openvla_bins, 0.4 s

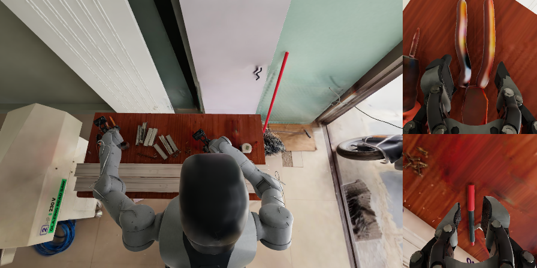R 31 75 1224, -28 3 96, 73 -65 23, 30. L -598 -34 1308, -39 -28 88, 81 -55 19, 58. Camera 1237, -2 -35 -94

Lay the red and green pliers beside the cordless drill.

129 128 128 127 127 129 63 129 130 135 128 128 128 36
